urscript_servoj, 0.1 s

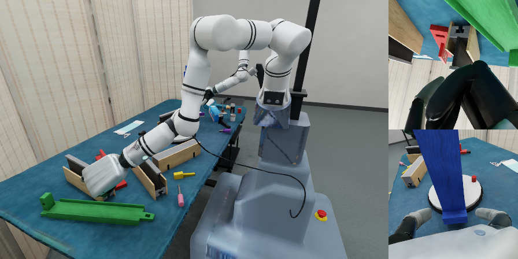R joints 55 -71 -9 -107 -32 65 27, 425 -202 138, 23 87 -43, 94 -32 -14, 67, tips -4 83 136, -13 139 153, -15 87 76, -34 79 72, -51 80 66. L joints -42 -65 17 -74 22 41 -49, 443 545 122, 70 -53 -47, 51 84 -18, 29, tips 2 92 123, 21 121 149, 21 87 84, 37 78 73, 54 80 67. Camera 1 906 486, 34 -85 -40, -93 -37 -1
servoj([0.9672, -1.2436, -0.1568, -1.8654, -0.5558, 1.1315, 0.4645]) # right
rq_move(90) # right
set_thumb([-0.004, 0.083, 0.136]) # right
set_index([-0.013, 0.139, 0.153]) # right
set_middle([-0.015, 0.087, 0.076]) # right
set_ring([-0.034, 0.079, 0.072]) # right
set_little([-0.051, 0.080, 0.066]) # right
servoj([-0.7307, -1.1345, 0.2948, -1.2934, 0.3874, 0.7165, -0.8579]) # left
rq_move(184) # left
set_thumb([0.002, 0.092, 0.123]) # left
set_index([0.021, 0.121, 0.149]) # left
set_middle([0.021, 0.087, 0.084]) # left
set_ring([0.037, 0.078, 0.073]) # left
set_little([0.054, 0.080, 0.067]) # left

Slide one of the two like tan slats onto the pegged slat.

rq_move(85) # right
set_index([-0.014, 0.138, 0.153]) # right
servoj([-0.7255, -1.1411, 0.2913, -1.2680, 0.3929, 0.6938, -0.8697]) # left
rq_move(168) # left
set_thumb([0.002, 0.093, 0.122]) # left
set_index([0.021, 0.120, 0.149]) # left
set_ring([0.037, 0.078, 0.072]) # left
